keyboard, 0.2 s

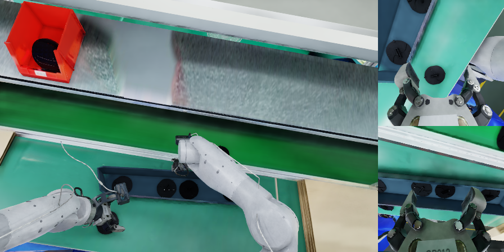R 92 925 365, -1 99 14, 100 0 9, 113. L -152 917 174, 55 83 12, 42 -14 -90, 113. Camera 1016, 10 84 53, 99 -11 0

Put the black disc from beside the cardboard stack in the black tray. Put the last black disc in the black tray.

R> d24 r2 w17 i3 e1 L> a6 f6 s1 k1 q1 j4
